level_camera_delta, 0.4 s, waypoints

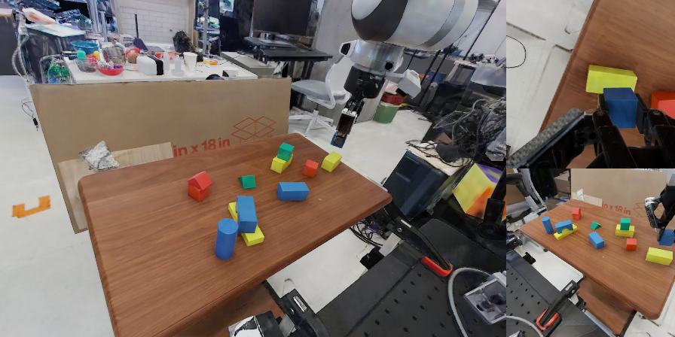R 263 247 543, 0 100 0, -49 0 -87, 29. Camera 333, 10 57 82, 99 -17 0

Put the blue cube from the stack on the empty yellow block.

R504520499500499500472
